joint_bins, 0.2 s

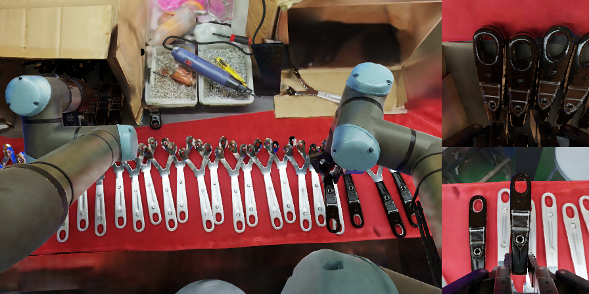R joints 70 -82 121 -113 -97 -20, 395 -257 60, -30 0 -95, -1 100 0, 24. L joints 92 -64 119 -176 -97 -1, 622 349 49, 50 -9 -86, -2 99 -12, 31. Camera 147 8 892, 36 1 -93, 2 -100 0

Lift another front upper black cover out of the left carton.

126 130 129 125 127 126 1 128 129 128 127 128 128 91
